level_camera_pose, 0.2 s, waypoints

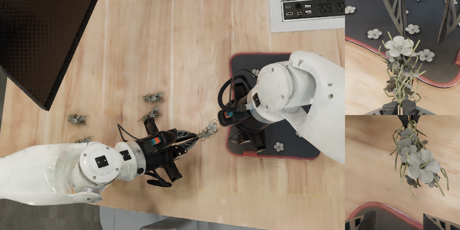R 11 764 150, -41 90 -12, -27 0 96, 33. L -84 767 130, 69 64 33, 43 0 -90, 4. Camera 842, -16 96 24, 99 17 0
R503691288459590488473500596033 L479692282569564533543500410004

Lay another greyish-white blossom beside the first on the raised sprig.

R507695287459591489474500597033 L479692282569564533543500410000
